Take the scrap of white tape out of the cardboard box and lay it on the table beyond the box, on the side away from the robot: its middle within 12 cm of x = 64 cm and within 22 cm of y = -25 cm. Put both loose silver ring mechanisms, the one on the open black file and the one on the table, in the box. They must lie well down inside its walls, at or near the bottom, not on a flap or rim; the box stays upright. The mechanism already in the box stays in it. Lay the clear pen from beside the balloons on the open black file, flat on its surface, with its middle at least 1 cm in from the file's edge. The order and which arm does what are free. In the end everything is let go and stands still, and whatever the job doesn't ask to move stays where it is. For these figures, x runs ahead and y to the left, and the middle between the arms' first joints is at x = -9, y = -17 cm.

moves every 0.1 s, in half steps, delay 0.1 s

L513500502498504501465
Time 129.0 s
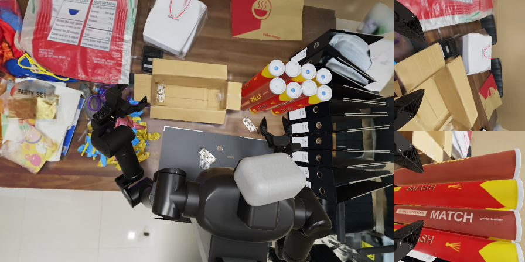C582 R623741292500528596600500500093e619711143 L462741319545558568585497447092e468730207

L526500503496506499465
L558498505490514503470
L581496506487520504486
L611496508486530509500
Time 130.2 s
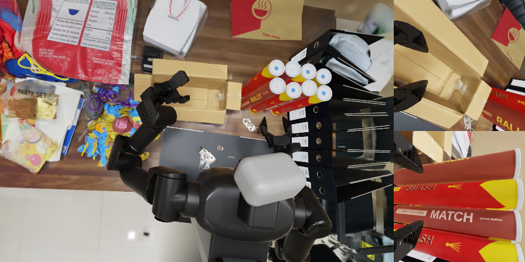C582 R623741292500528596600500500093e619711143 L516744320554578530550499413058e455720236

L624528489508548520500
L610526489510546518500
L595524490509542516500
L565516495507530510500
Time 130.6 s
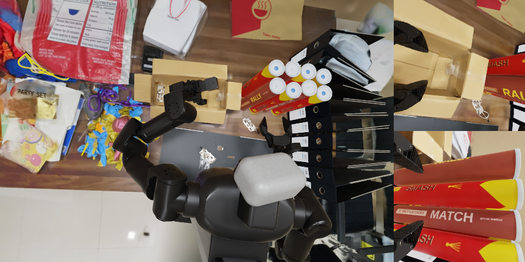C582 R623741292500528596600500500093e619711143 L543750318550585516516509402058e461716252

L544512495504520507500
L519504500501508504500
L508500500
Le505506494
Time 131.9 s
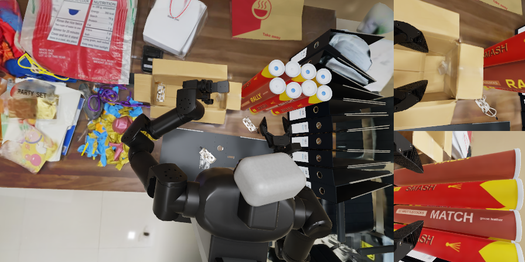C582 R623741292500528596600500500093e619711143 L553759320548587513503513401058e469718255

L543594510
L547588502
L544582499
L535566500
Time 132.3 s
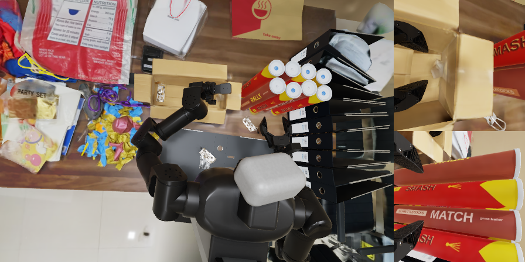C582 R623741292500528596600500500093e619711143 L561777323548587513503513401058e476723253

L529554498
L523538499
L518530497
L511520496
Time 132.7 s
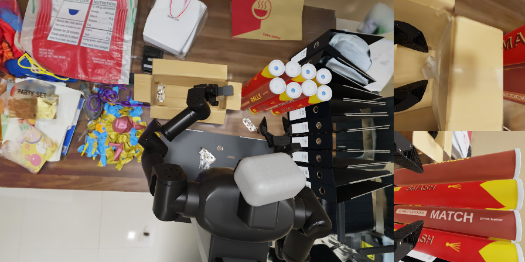C582 R623741292500528596600500500093e619711143 L566787323548587512503513401058e482725252

L508514498
L506508498
L503504497
hold
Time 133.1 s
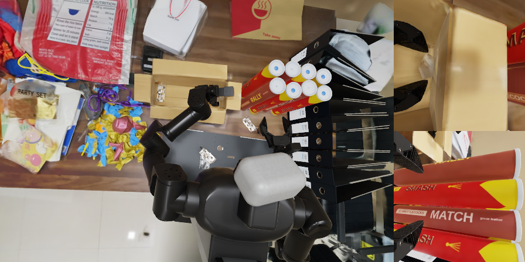C582 R623741292500528596600500500093e619711143 L567789323548587512503512401058e484725252

hold
L502500499499502498495
L502500499499502498495
L498502501500500500492
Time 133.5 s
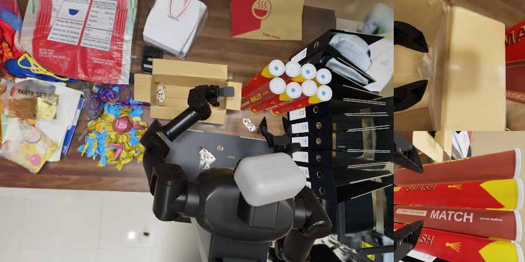C582 R623741292500528596600500500093e619711143 L568789323549586512502512401057e484725252

L498500501501500502492
L498500501501500502492
L498500501500500500492
L499498502500500500492
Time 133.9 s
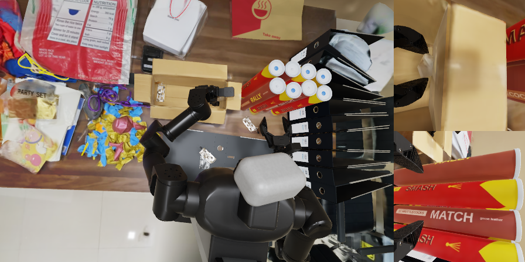C582 R623741292500528596600500500093e619711143 L568789323549587511502512401048e484725252

L499500502500500500495
L499500502500500500495
L496496501500500500506
L494490502
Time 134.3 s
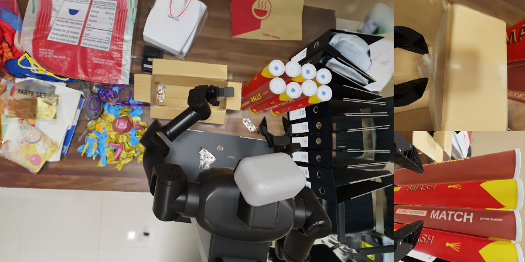C582 R623741292500528596600500500093e619711143 L568789323549587511501512401048e483725252

L487474500
L479462500
L470442499501496498500
L466430498501494496500
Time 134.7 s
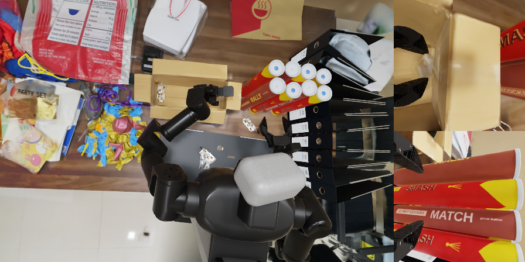C582 R623741292500528596600500500093e619711143 L565784322549586511502512401048e480725252

L457398503500480487500
L449372509499466477500
L459388523503462474500
L471418534506464477500
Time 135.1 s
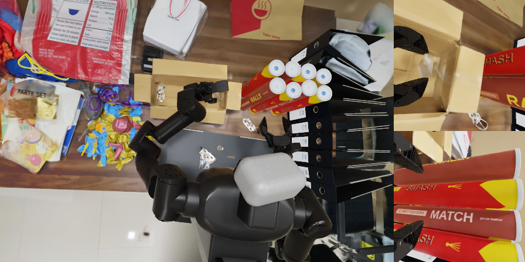C582 R623741292500528596600500500093e619711143 L556763323555581519519510402048e474724249

L485452527504474484500
L492470523503482489500
L496488514501490496500
L497496505
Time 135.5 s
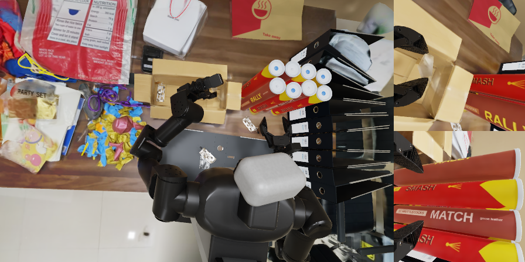C582 R623741292500528596600500500093e619711143 L553754328559575531536509407048e476727245

hold
hold
hold
L499494509501494498500
L497488518502488493500
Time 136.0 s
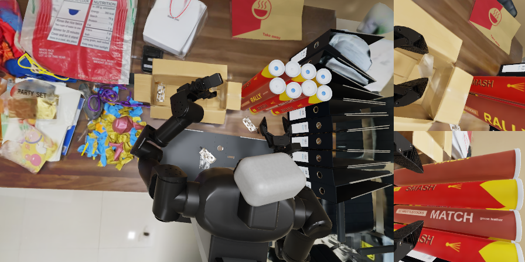C582 R623741292500528596600500500093e619711143 L553754329559574532538509408048e477727245

L494482542502476487500
L490480562503464482500
L494484590502452479500
L498490609501446475500
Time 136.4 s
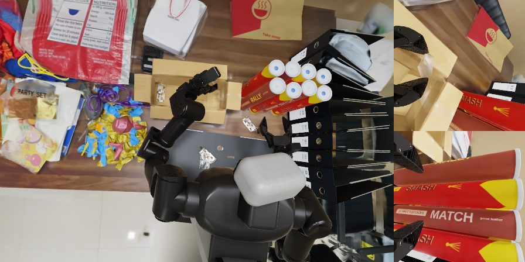C582 R623741292500528596600500500093e619711143 L552750337559569543552509415048e482729244

L505504613495450476500
L507516611490454480500
L508532602485458484500e537466566
L502542596481464485500
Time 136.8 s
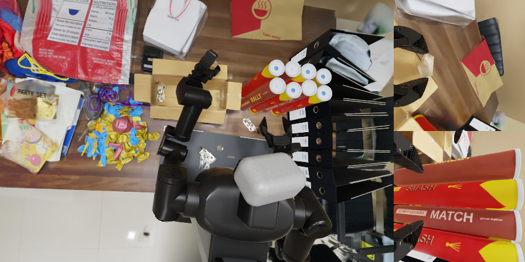C582 R623741292500528596600500500093e619711143 L553752361548562562581495442048e504727249

L496556589476470491500
L499564586472472492500
L503564572472474492500
L500564561473476494500
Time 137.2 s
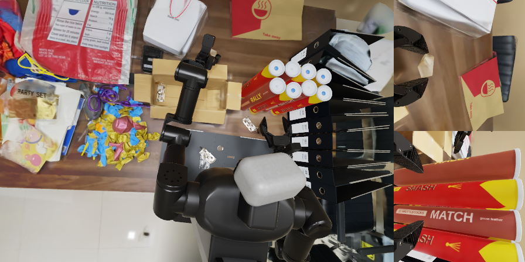C582 R623741292500528596600500500093e619711143 L554762377540569561590482461048e506718263

L498566549475474493500
L497564545477470492500
L496558522486480496500
L493548504497490497500e503470518
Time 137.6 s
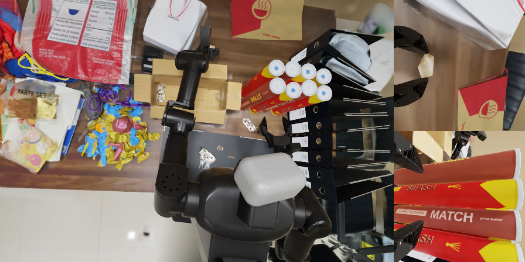C582 R623741292500528596600500500093e619711143 L555775388534576556594471482048e509701278

L496544493
L491542492504500499500
L496528493e495516491
L496518495
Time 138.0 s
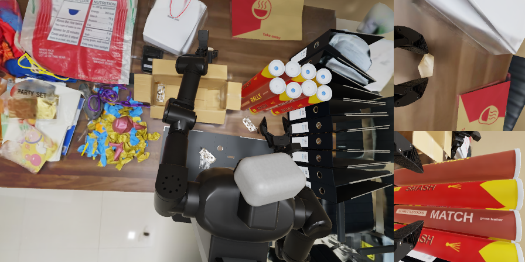C582 R623741292500528596600500500093e619711143 L554783389533575557594469486048e509698280

L495510497500500500515
L498506499500500500515
L498502501500500500512
L498502499500500500505
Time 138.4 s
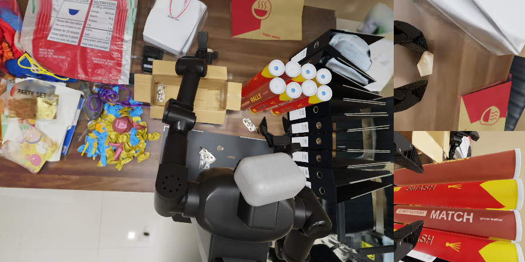C582 R623741292500528596600500500093e619711143 L554785388534575558594469486060e509699279

hold
hold
L495506497
L498506499
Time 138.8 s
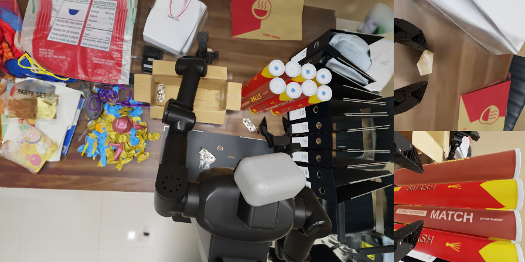C582 R623741292500528596600500500093e619711143 L554784389534574558594469485062e509699279

L498504499
hold
hold
hold
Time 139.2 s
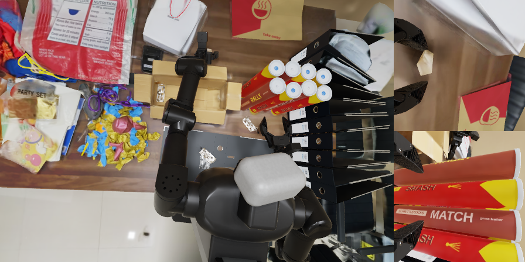C582 R623741292500528596600500500093e619711143 L554784388534574558594469486062e509699279

hold
L499494498
L499486496
L494466495
L491452492
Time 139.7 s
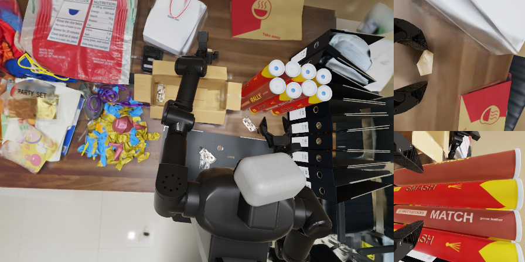C582 R623741292500528596600500500093e619711143 L554783387533575557594469486062e507702277

L472434477509504503500
L455424462515512508500e417568446
L428428443521514513500e392568435
L412432433527516519500
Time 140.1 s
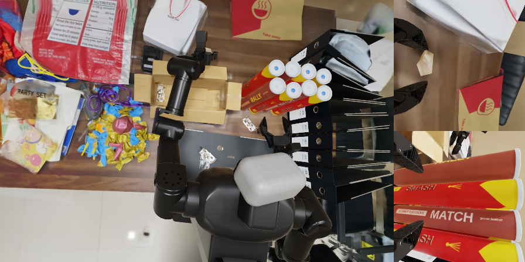C582 R623741292500528596600500500093e619711143 L548769381534572560594473479062e496713269

L409440421524516516500
L406442420521512514500
L397446423518508511500
L396452421516508510500
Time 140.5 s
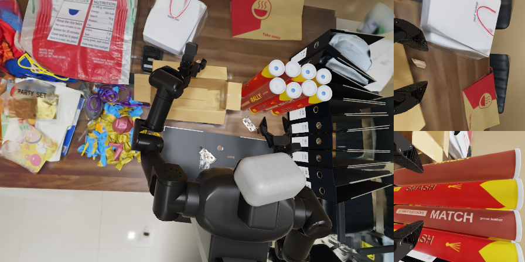C582 R623741292500528596600500500093e619711143 L530756366533566568593487467062e474721253

L387460424511506509500
L382466423507506508500
L378472424502504508500
L375474427500502508500
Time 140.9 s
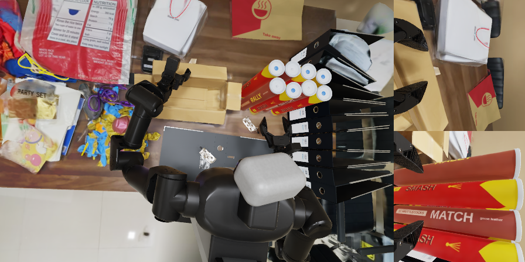C582 R623741292500528596600500500093e619711143 L509749350534563570592494461062e455719236

L376478429497502509500
L376478429496502507500
L376480429494502508495
L374484430492500509495
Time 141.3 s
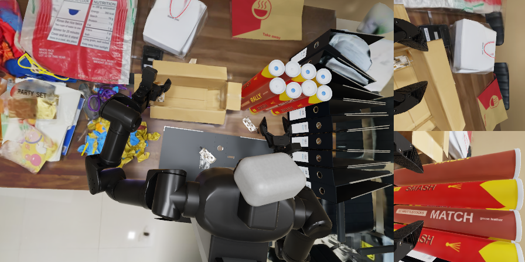C582 R623741292500528596600500500093e619711143 L486744335534566567591497458062e440710220

L372490430490500507492
L374496430490500507492
L374506430488500510492
L376514429486500510492
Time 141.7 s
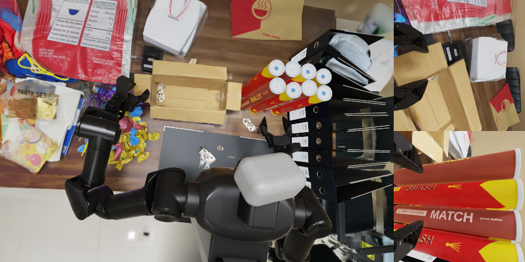C582 R623741292500528596600500500093e619711143 L462743321532572561590498456053e432698205

L377522427485500511492
L377526427484500509492
L378530424484500509492
L380534422482500510492
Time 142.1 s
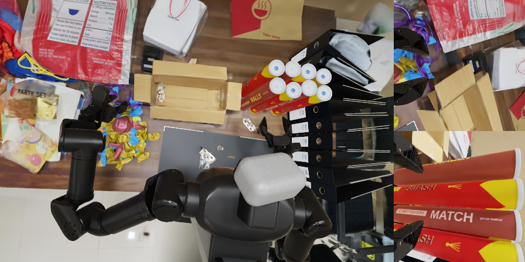C582 R623741292500528596600500500093e619711143 L438747306528580553589499455044e429688193

L384538421482502510492
L386538420484502509492
L389542417485502507492
L391546416485502505495
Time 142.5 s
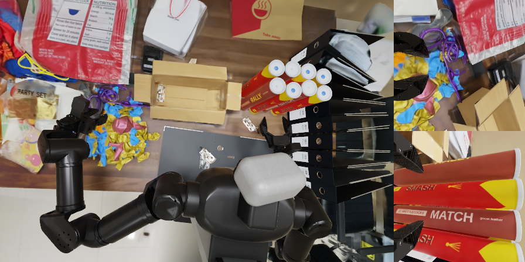C582 R623741292500528596600500500093e619711143 L416754291524587543588499452034e429680188

L392548414485502505500
L396550413487502506500e503502495
L397550410490500507500e504508499
L402550411489500505500
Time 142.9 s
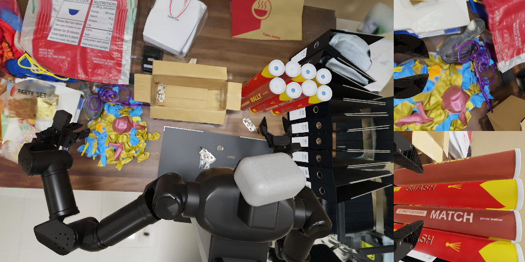C582 R623741292500528596600500500093e619711143 L397762276521591534586499450031e429677186

L412542418490502507500
L422536430492502507500
L447524451495500506500
L465516467497500505500
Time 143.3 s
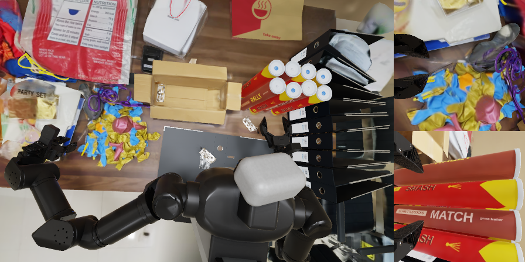C582 R623741292500528596600500500093e619711143 L379771260518594528586500448031e428678188

L484506488
L493502496
L499498504
hold
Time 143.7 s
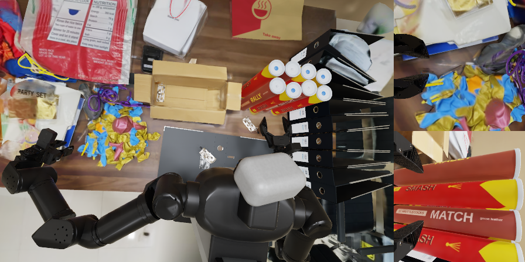C582 R623741292500528596600500500093e619711143 L375773256516595527586501448031e428679189

hold
L509508510500490500495
L515516516500480500495
L537530531501464498494
L548544542501448498500
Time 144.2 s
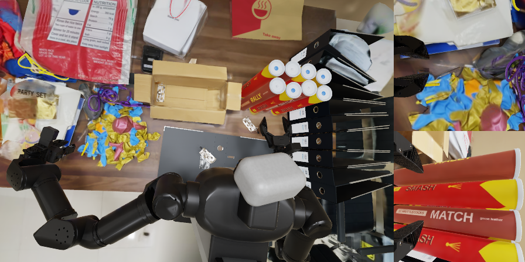C582 R623741292500528596600500500093e619711143 L376774257513595527589501455027e428679188

L554554546501452498500
L549556546502462499500
L531552534502478499500
L520546530501492498500
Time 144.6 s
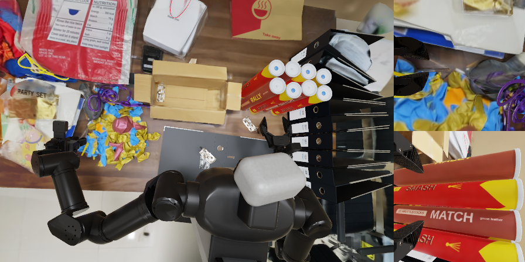C582 R623741292500528596600500500093e619711143 L384786265502595530599501489024e432689188

L505536515
L504526511
L502514508
L502508506
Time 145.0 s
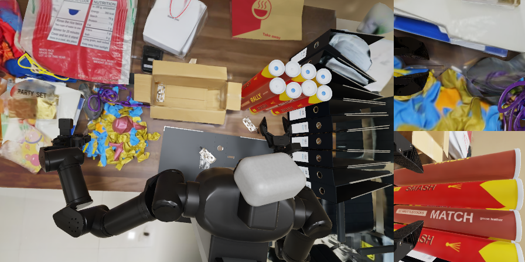C582 R623741292500528596600500500093e619711143 L386792268502595530600500492024e432693192

L499504504
hold
hold
hold
